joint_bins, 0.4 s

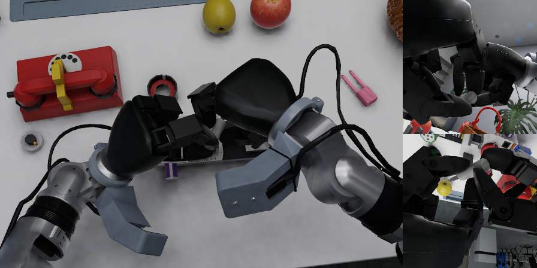R joints -32 -36 40 -25 -38 22 25, 279 -11 170, 8 27 -96, 63 73 25, 13, tips 5 74 125, 4 94 120, -41 42 60. L joints -31 34 -43 31 50 -52 71, 258 2 173, 18 -93 -34, -9 32 -94, 13, tips 7 -73 117, 3 -100 123, -40 -49 61. Camera 54 30 776, 34 -3 -94, -8 -100 0

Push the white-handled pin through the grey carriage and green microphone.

128 128 128 128 128 128 128 80 127 124 129 127 130 129 128 128 128 128 128 128 128 128 128 128 0 128 128 128 128 128 128 128 128 128
